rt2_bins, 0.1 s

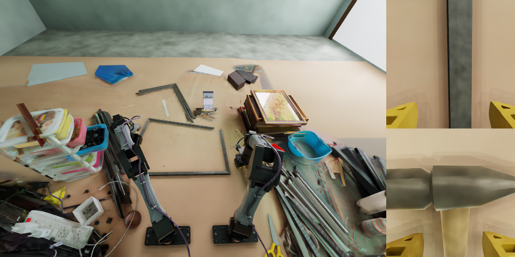R 327 -262 18, -12 0 -99, 8 -100 -1, 41. L 509 402 30, 32 -7 -95, -20 -98 0, 51. Camera -81 62 850, 65 -4 -76, -3 -100 3

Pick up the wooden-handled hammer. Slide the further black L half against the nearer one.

0 128 128 128 128 128 128 143 128 128 128 128 128 128 119
